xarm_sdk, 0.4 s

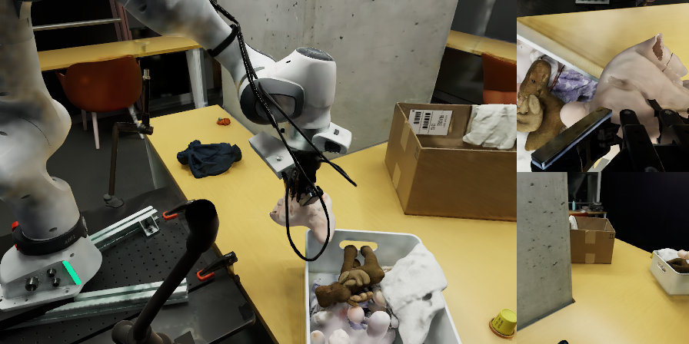R 497 -199 288, -2 2 -100, 6 100 1, 17. Camera 116 -721 803, 39 74 -55, 88 -47 0
arm.set_servo_cartesian([497.3, -199.4, 287.6, 179.2, -1.4, 176.6])
arm.set_gripper_position(163)

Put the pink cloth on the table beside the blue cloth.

arm.set_servo_cartesian([501.9, -135.0, 281.0, 180.2, -0.2, 177.9])
arm.set_gripper_position(0)
